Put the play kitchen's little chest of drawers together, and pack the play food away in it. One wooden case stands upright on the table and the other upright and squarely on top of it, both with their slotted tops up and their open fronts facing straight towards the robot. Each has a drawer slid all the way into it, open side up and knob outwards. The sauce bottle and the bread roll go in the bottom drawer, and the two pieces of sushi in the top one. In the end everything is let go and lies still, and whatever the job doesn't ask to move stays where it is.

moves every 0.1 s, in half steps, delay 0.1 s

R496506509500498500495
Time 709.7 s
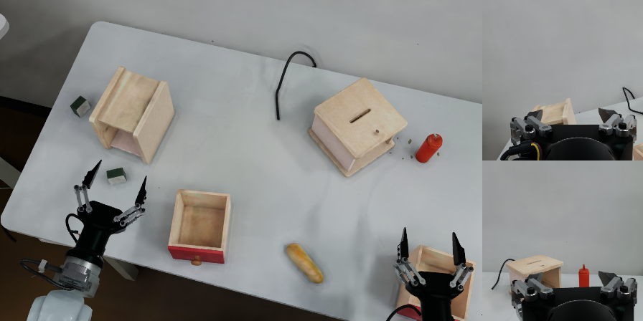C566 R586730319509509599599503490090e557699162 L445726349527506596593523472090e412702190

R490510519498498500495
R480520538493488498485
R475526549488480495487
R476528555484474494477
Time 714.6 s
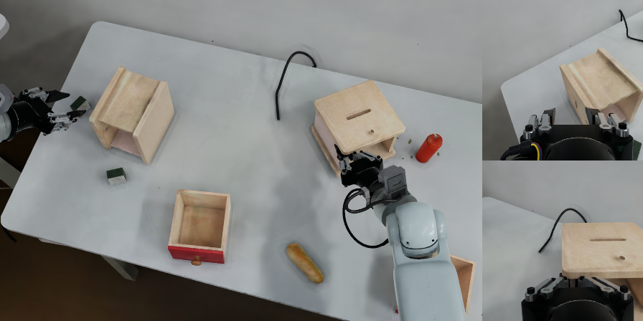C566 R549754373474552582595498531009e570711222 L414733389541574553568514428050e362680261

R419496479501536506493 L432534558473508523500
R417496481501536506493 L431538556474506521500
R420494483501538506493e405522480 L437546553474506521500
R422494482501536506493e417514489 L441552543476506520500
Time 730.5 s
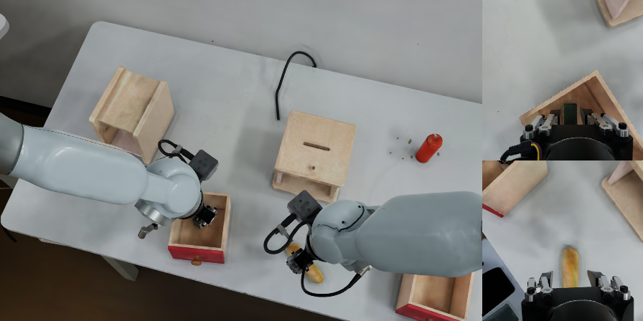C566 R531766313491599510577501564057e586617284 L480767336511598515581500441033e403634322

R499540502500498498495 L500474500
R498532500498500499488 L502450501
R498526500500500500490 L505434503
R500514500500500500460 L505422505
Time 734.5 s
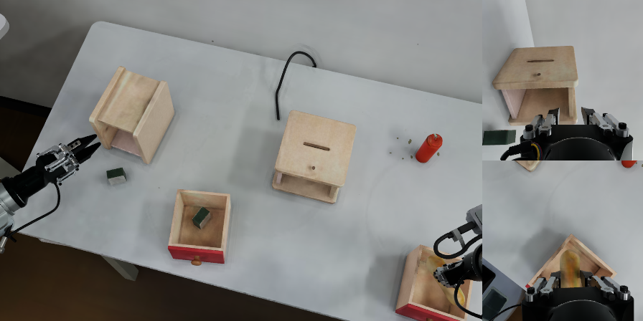C566 R595745300495599512592500538032e607593246 L427740371580501561501400500037e362658286

R509510496 L496496515
R505506497e510510491 L496498509
R504502499e508508490 L501498504
hold
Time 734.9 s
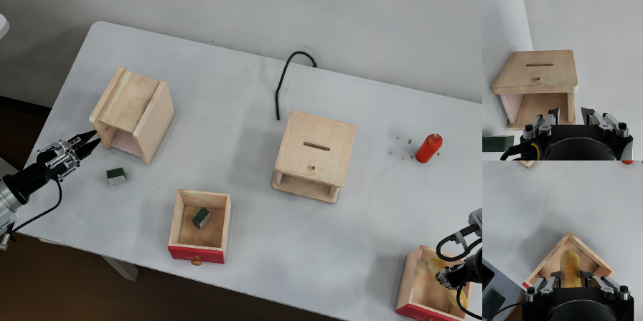C566 R596746300495599512592500538032e608594246 L426740372579500562500400500037e362660284

L501498504
L501498504
hold
hold
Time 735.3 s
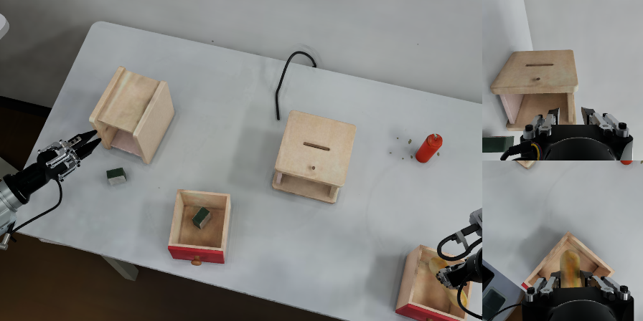C566 R596746300495599512592500538032e608594245 L426740372579500562500400500037e362660285

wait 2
L510498508
L518498514
L536498528
L546498538501502498500e514526505
L552494543e517530504
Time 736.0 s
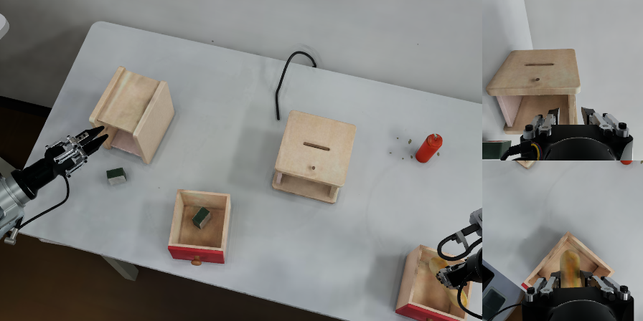C566 R596746300495599512592500538032e608595245 L433740377579500561500400500037e364662286

L548498544
L542500535
L536496528
R498512500 L520496524500498502486e505514497
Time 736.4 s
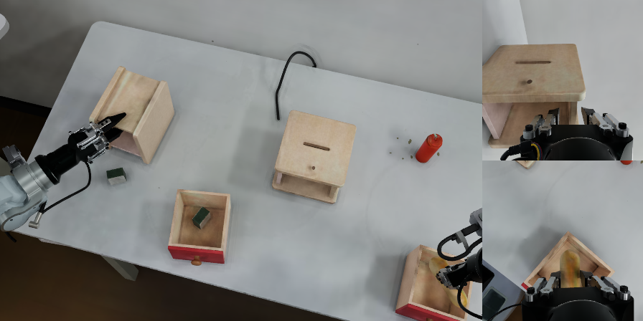C566 R596746300495599512592500538032e609595246 L441740384579499561499400500037e368667288

R498526500 L515496519500498502486e502516491
R500546498 L508498508500500500466
R500560498 L506500501500500498474
R499570496e511558526 L500502500500500500486
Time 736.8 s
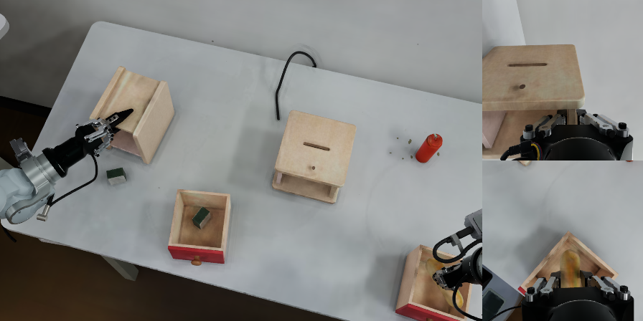C566 R596754300495599512592500538032e609601249 L443739386579499561499400500009e368668288

R499574496e510562524 L500502500500500500492
R499568494 L502490500500500500492
R499560494 L502478500500500500492e484494483
R499544496 L516458496502500501492e473484476
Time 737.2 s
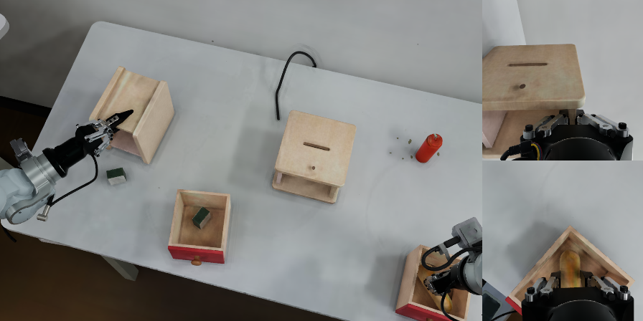C566 R596767300495599512592500538032e610610253 L444739386579501561501400501009e367667287

R498530499 L526440498504498501492
R500514500500500500514 L550442492505500505492
R499504502500500500508 L565454486507500511492
R499500504500500500506 L572460484510500516492
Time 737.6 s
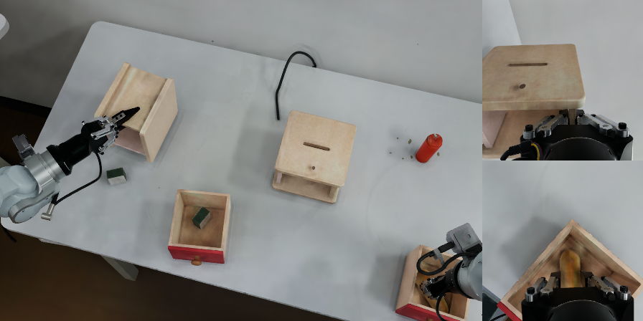C566 R596771300495599512592500538039e610614256 L451733384578506562508400499009e363664283

L574466484511500520492e489492488
L574470484512500522492e492496492
L572470484512500522492
R498486500 L574474484512502524492
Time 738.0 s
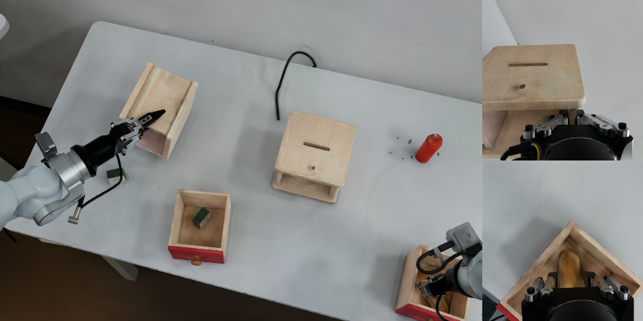C566 R596771300495599512592501538039e610613255 L465731380576516563526404493009e362662283

R500474500 L574474484512500526492
R499450502 L576478481512500526492
R500436500 L581476478512502524492
R499426504e510452450 L580476482512502524492
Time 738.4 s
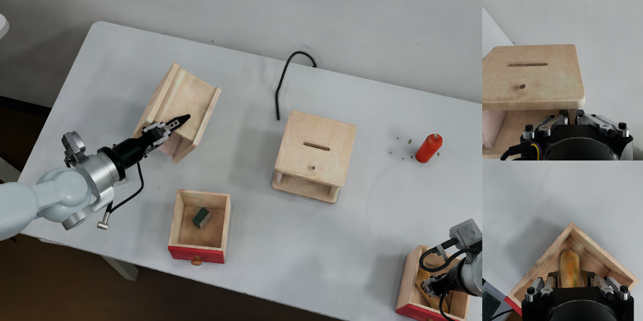C566 R596763299495599511592501538039e610608252 L478731377570527566547412487009e364662286

R501424504e506450449 L580476482512502524492e526522521
R500422508 L580476482512502524492e530526523
R502422510 L578474483512500522492
R505438536513504501500 L576476483514500523492
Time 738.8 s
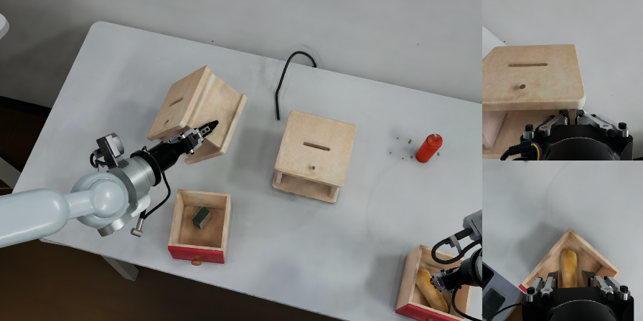C566 R596749300495599510592501538039e611600244 L492730374563537568564425482009e370666291

R508456558519508502500 L578476483514500525492
R510482566526514504507 L580478481512502526492
R510496576532516505507 L580476482512502524492
R510510567532518506509 L578478483512502524492e572524542
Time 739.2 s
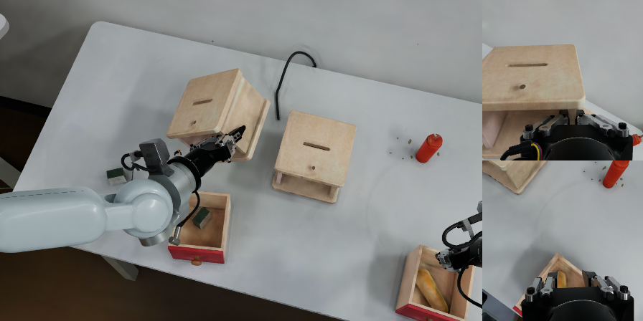C566 R598743314494596529595496531044e613600239 L506729370554544571578442477009e382670300

R509516564531516507506 L576480483512500526492e580526540
R511520561531516507508 L576480483512500526492
R513520563531518507506 L579480485512502526492
R512522559529518507507 L573484488512500526492
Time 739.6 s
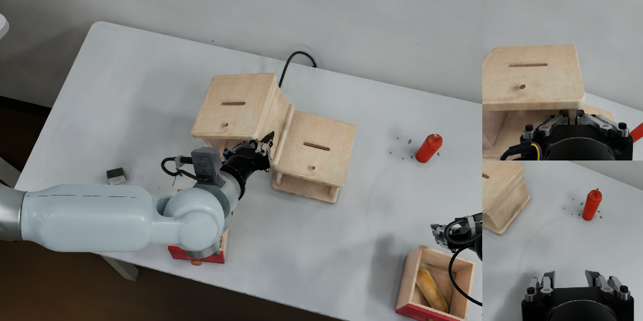C566 R600745329495585552598495518053e617609238 L520728366544549575588461474009e399674309

R511520561530516505505 L573484488512500526492
R511522561530516505500e508564515 L573486488512500526492e604514522
R510524559528516505500e505568519 L572486491513500528492e606514513
R512526559529516507500 L571490489510500524492
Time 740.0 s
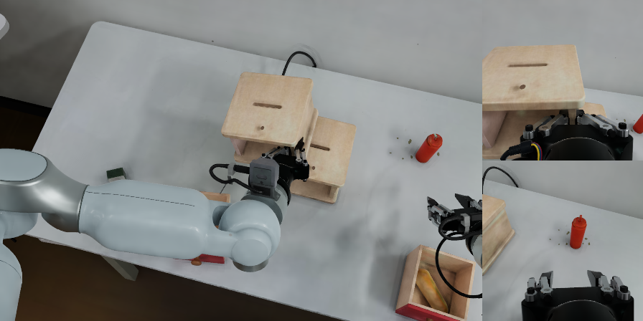C566 R602747343499571571600496506057e618620241 L534728363533552579594482472009e420675314

R510526557528516505500 L570488491512500522492
R504522532515508503500 L543488498510500514492
R496522528511504502500 L535492500506500509492
R505514538515508503500 L531496501504498509492e545514489
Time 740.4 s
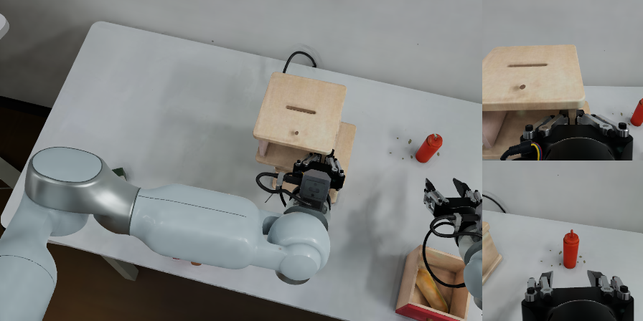C566 R604749353503559581600499497057e617630246 L543727361527552581596494472009e436677314

R500518535513506503500 L540494494504500507492e546518485
R500516525509504502500e496538507 L528496497
R501512520e498530500 L517500502502498501492
R504510516502502500500 L515502503
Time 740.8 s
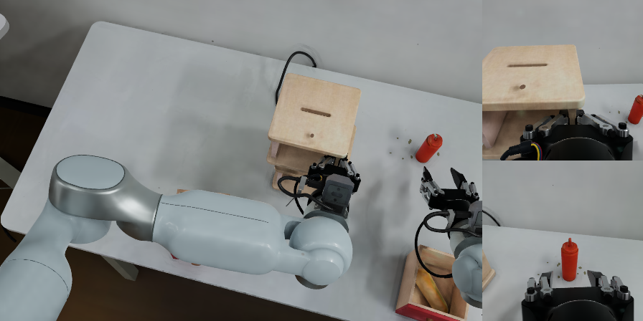C566 R604752359505553585600501494057e615636250 L550728359525552582596498472009e442679313

R505508513502502500500 L515502501
R499508515 L513502501502500501492
R500506516504502501500 L513500501
R500506516e498520500 L514500499e511516487
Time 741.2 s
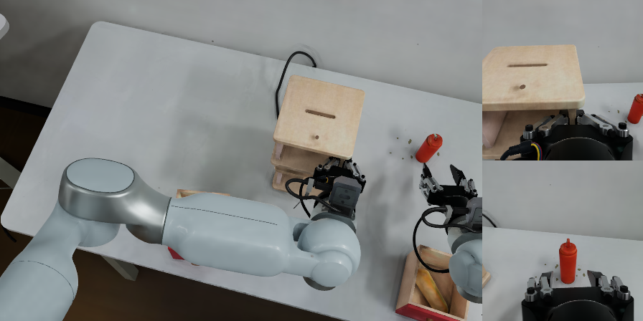C566 R605753362506551586600501493057e614639251 L552729359524552582596499472009e445680311

R498508511e499520496 L512500499e509518485
R501504506 L508500500
R504502501 L505494503
L503492503
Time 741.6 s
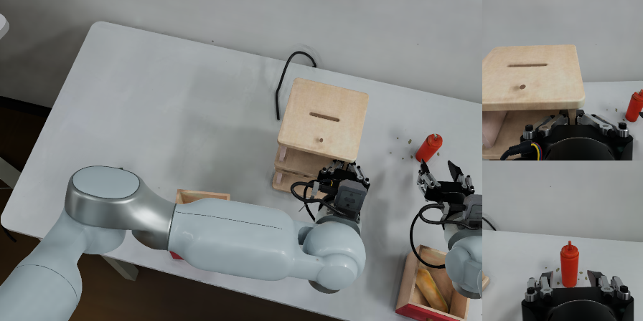C566 R605754363506551586600501492057e614641251 L553731358524552582596499472009e447682310

L503492503
L503492503
L503492503
L503494503
L502494501
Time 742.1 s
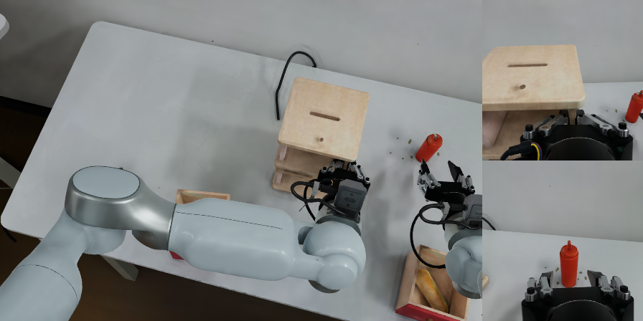C566 R605754363506551586600501492057e614641251 L554730359524552582596499472009e447682310

L500496502
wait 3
R500506510
R501512520
R499520539
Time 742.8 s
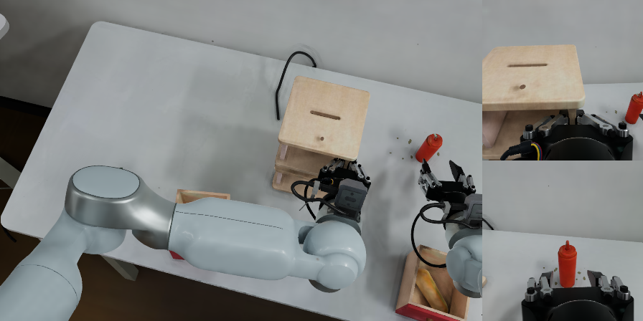C566 R606755365506551586600501492057e613643253 L554730359524551582596499472009e447682310

R498528552
R496526550e478542526
R492524541e480538519
R495520530502500500492 Le498512492
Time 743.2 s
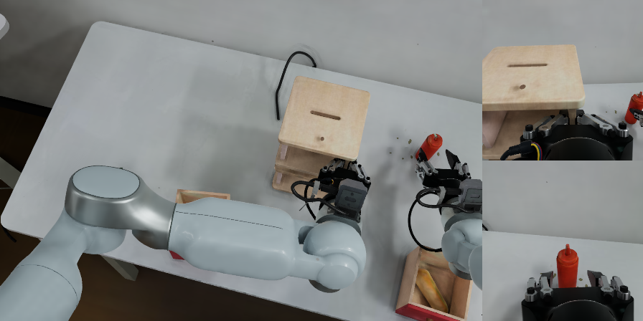C566 R606760374506551586600501492057e609648257 L554730359524551582596499472009e447682310

R495516522500500500492 Le498514490
R493508512500498502460 L499506496
R496502507500498500460
R499500502500500500460
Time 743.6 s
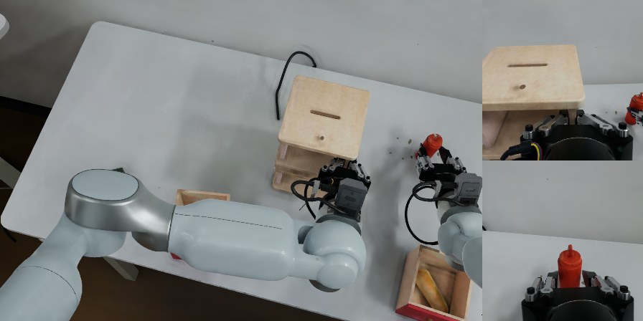C566 R606762377506551586600501493033e607651259 L554729359524551582596499472009e446683309

R496500501500500500468
R496500501500500500468
R496500501500500500468
R496500501
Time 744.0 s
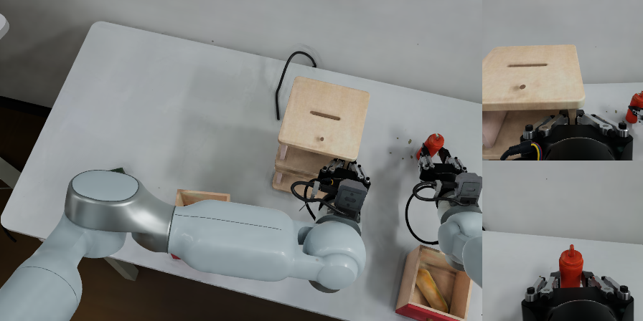C566 R606762377506551586600501492033e607651259 L554730359524551582596499472009e446683309

R496500501
R496486501
R498474500
R502452491498498500490 L500508502502500501492
R505438480496498499490 L502516501
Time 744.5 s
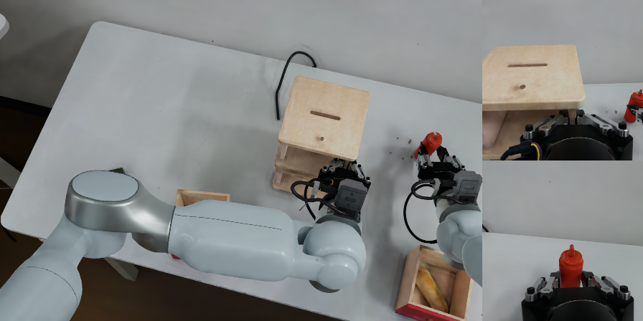C566 R604758376505552585600501494033e609647257 L554730359524551583596499472009e446684308

R506434466487494499490 L500526500e500522484
R503440454479490499490e539434439 L500526498e497524480
R506440447475488498490e535436434 L500524498
R505442445470488497490 L500516500
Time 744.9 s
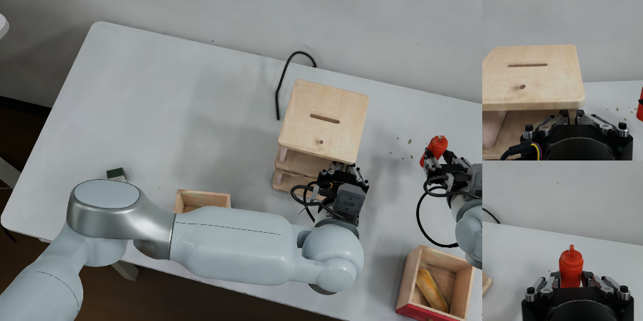C566 R603749366500565576600499501033e615635249 L554734359524551583596500472009e446687306

R503448446470488497490 L502508500500500500524
R499450447473486498490 L500504500500500500524
R498460441470486497490 L500506498498500500519
R500462440470486497490 L500506498498500500505e498512490
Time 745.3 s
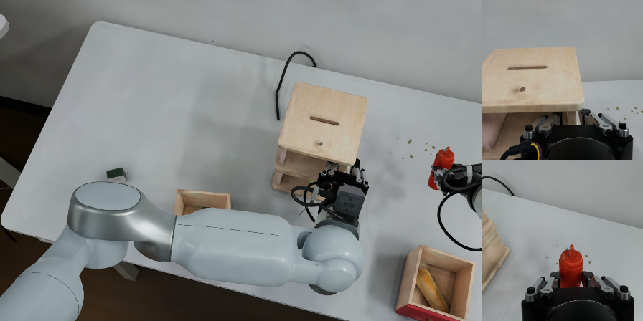C566 R602743352494582557599499512033e618625241 L554735359524550583596500472031e446688305

R496466441470484497490e506472474 L500506498e498514490
R497472439470486497490e502472483 L497510497
R495478439468486497490 L495500487
R495482437468484497490 L493490479
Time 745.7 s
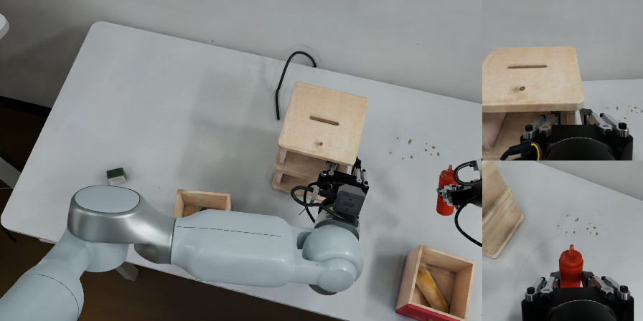C566 R600739337490594534597502523033e618618238 L554735359524551583596500472031e446689304

R495486439470484497490 L488478460
R499490436468486495490e470434544 L485472448e485526479
R499494436468484495490e451412570 L485468438e485532473
R504490439467482492490 L482468436
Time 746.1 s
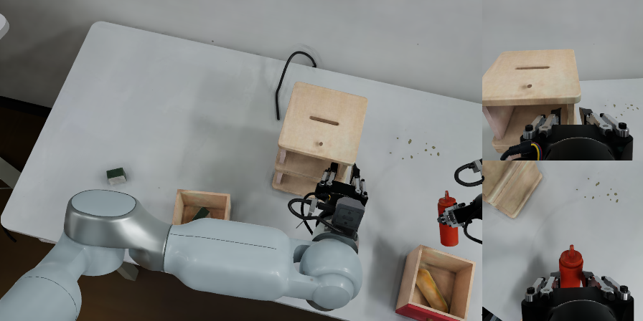C566 R598738322488599510594509533033e614608244 L551729349524551583596500472031e444693301

R503492437467482492490 L478462444
R499494438468484494490 L476462450
R504496464480490495490e448460556 L477488464
R504498472486492495490 L471492482496498499508e480542445
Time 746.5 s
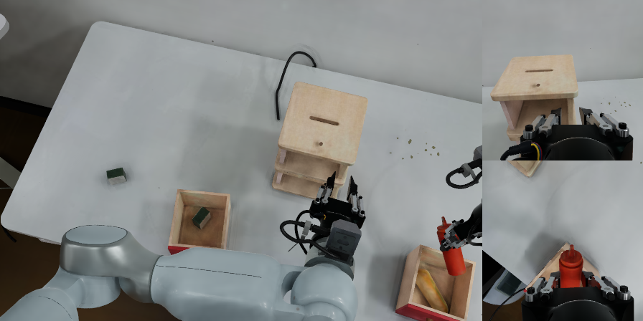C566 R597738310490599488591514539033e604598256 L547723339525551583596500471031e440702291

R502502465487492497490 L465480498500498500508e474528459
R499504463487494497490e465480533 L461486499500498498506
R499504469489496498490e458476537 L469490499
R501504479493496498490 L474490502e483516473
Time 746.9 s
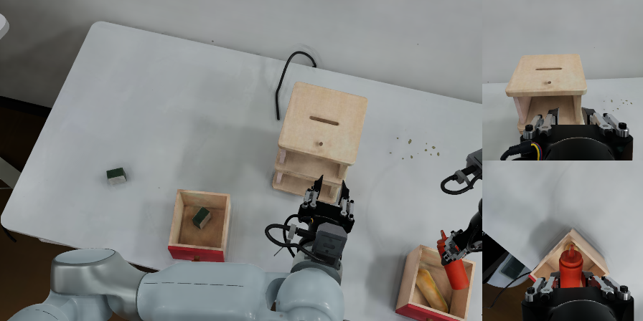C566 R597739303492598479590516542033e598594262 L542720339525550583596500471039e436707284

R501506485 L476488502e489518470
R499508488e471488526 L478494501
R499510488498498500490e462486532 L480494503
R505506486495496497490 L481494505
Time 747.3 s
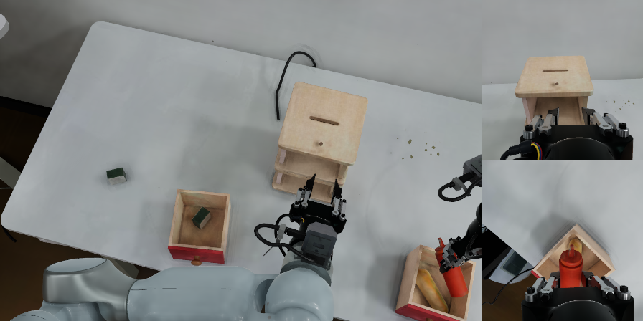C566 R597740300492597478589516542033e594592266 L539718339525550583596499471039e434709281

R500508490 L478494503e491512480
R497510488e481498517 L480494503e492512475
R498506492e481496515 L486498501
R502502493 L491500504
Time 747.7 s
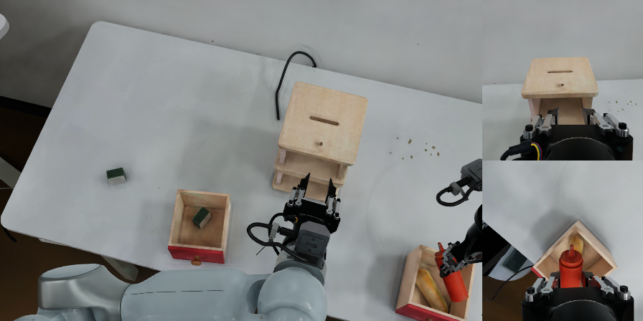C566 R596741299493597477589517543033e590592269 L536717338525550583596499471039e432710279

L493500506
L493500506
L493500504
L495500503
L497500503
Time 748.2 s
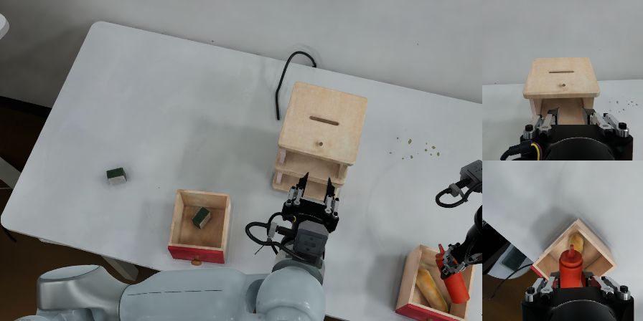C566 R596741299493597477589517543033e589591270 L536717339525550583596500471039e432710279

hold
hold
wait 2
L488504503
L475508506
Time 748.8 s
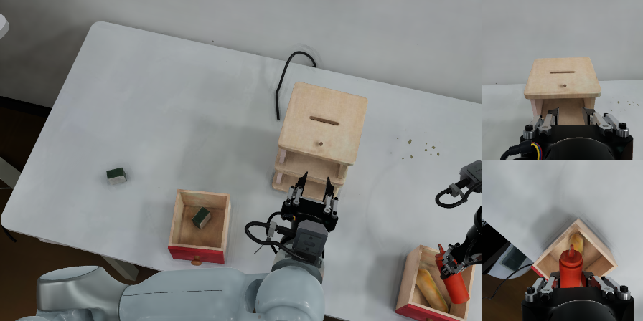C566 R596741299493597477589517543033e589592270 L535717339525550583596500471039e430710279

R500514500 L455514509497502503500
R501526498e492516518 L443516510495506503500
R500546498e496534526 L435518514493510506500e420494493
R504560499 L433518512492512508500e417486496
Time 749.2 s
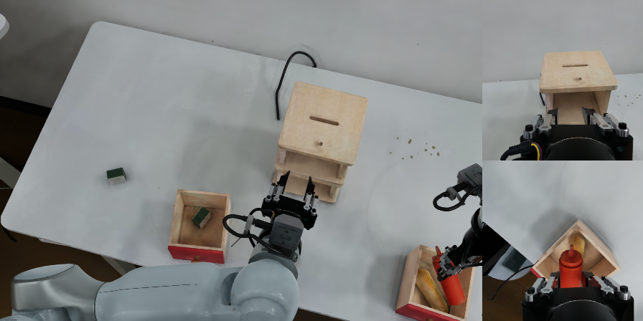C566 R596746298493597477589516543033e589595272 L524721341527554580594502467039e418708279

R500566500 L431518513490514511500
R500562500 L432516515489518513500
R500544500 L432514517489518513500
R500530502 L432510519490518511500e405430540
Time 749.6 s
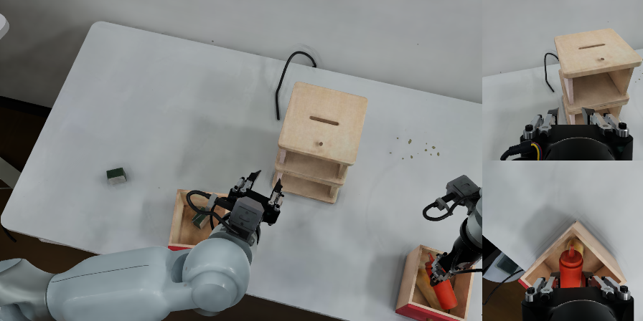C566 R596758298493597477589517543033e589603276 L511726343531563571589507455039e400702281

R501514504500500498514 L432512517488518511505e404416546
R501504504500500498513 L429510521491518515505
R499498504500500500512 L432514519491520515505
R501498504 L432516517489520513500e425412520
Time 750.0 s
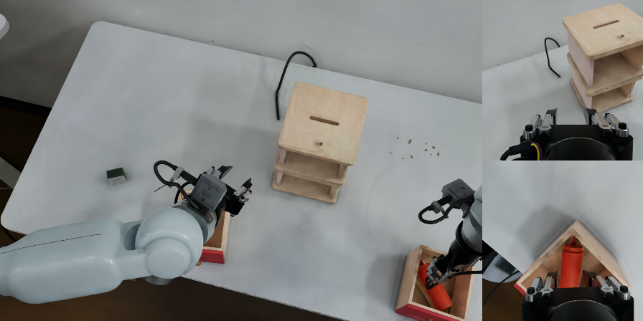C566 R596760298494597476589516543044e589606278 L497730346535572560580510441044e383686287

R501498504 L431514519489518513500e430398525
R501500504 L429514521491518515500
R501488504 L427518522489518515500
R502478501 L427520520489518515500e457380527
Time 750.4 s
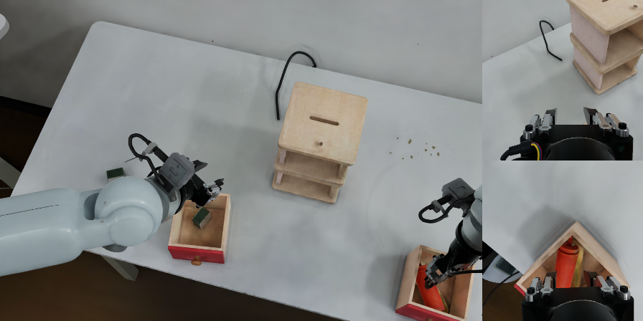C566 R596759298493597476589517543045e589604277 L485734347536580547570510429045e370667290

R502456501 L424518525490516517500
R502442500 L425520522490518517500
R502436500504492501500 L424518525491518515500
R501438498509486502500 L420520526489516515500
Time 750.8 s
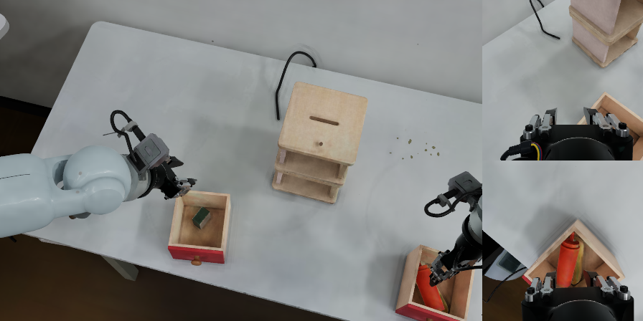C566 R596750298494597477588516545045e589597274 L471739350534587535558510419045e365647294

R499454486511478503500 L422520525490516517500e501416514
R497470480514470505500 L424516527492518516500
R495482470514468505492e539474439 L426516526491518515500
R496488468514468505492e551482430 L426520524489516515500
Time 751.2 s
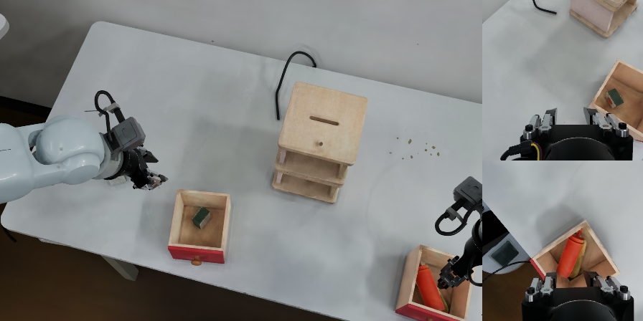C566 R597743295496599484576513564043e591589266 L457743353529593523545508411045e365633296

R489492472515470509489 L425522522489516515500e514458517
R489492470515470509493 L429522521489518515500
R494492466514470507494e543492430 L428522524489516515500
R494492466514472505500e548498420 L432522525491514513500
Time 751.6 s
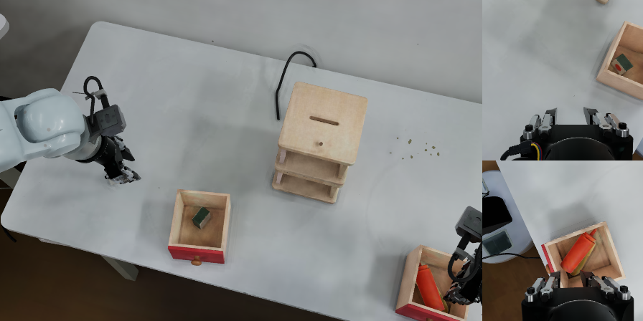C566 R596742289495600493557509582032e598586255 L443748355522597510532503405045e367627299

R490496484510486506500 L457514519496508507500
R490498486508486506500 L465516515497504505500e521474518
R496498484509482504500e528508448 L467518510497506505500e523474519
R497498480507484502500e537514440 L460518512498506507500
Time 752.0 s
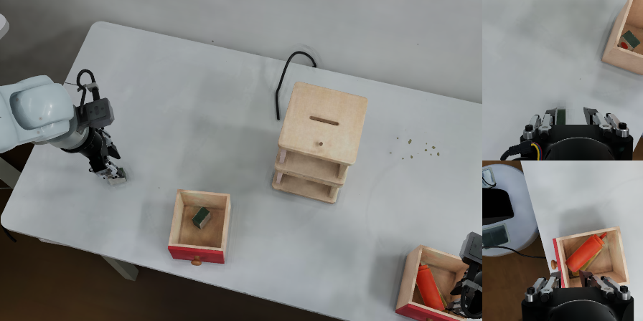C566 R596742285493600498545505589031e604587245 L435751358518598506526501403045e370624301

R491498488507490504500 L469514510
R491504496507492504500 L481514507
R494508493505492503500 L486516503498502500500e516490515
R496510493502494501500e526528465 L488518503e521486518
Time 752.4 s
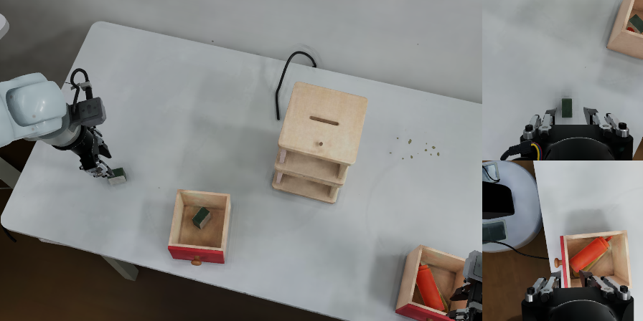C566 R594742284491600502539501592031e608589238 L431754358517598504524500403045e372623303

R496510493500494502500e531532457 L487512507
R489508498503496505500 L489512507
R494508499505496503500 L491512504
R498508499504496501500e518522473 L492514502
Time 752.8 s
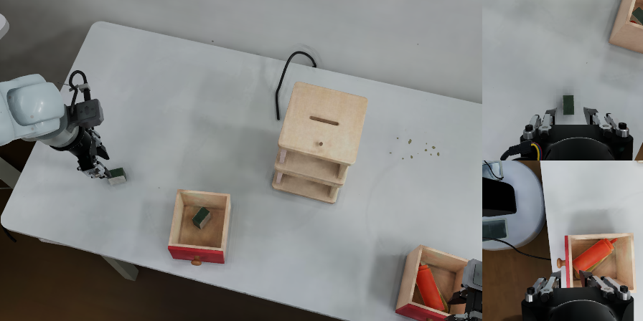C566 R594744283490599503535500594031e612593233 L429757359517598504524500403045e374622305

R497504495e515518476 L495508503e513492511
R492500500 L499504502e513490509
R497498503 L499498504
L499498504
